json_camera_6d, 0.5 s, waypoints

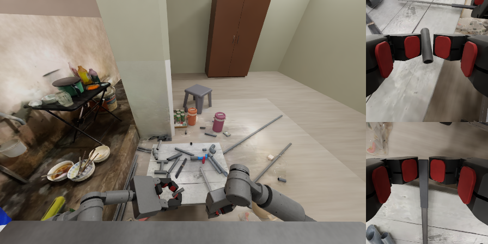R 200 517 711, 1 77 63, -96 18 -20, 3. L -28 418 747, 68 31 66, 40 60 -69, 2. Base. Camera 847, -1 -78 -63
{"right": {"position": [0.200, 0.517, 0.711], "rotation": [0.268, 0.607, -0.748, -0.963, 0.176, -0.202], "gripper": 0.003}, "left": {"position": [-0.028, 0.418, 0.747], "rotation": [0.618, -0.733, -0.285, 0.398, 0.604, -0.691], "gripper": 0.002}, "base": [0.000, 0.000, 0.000]}

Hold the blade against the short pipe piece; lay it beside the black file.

{"right": {"position": [0.195, 0.506, 0.705], "rotation": [0.275, 0.606, -0.746, -0.961, 0.178, -0.209], "gripper": 0.000}, "left": {"position": [-0.003, 0.420, 0.749], "rotation": [0.616, -0.734, -0.286, 0.397, 0.603, -0.692], "gripper": 0.000}, "base": [0.000, 0.000, 0.000]}
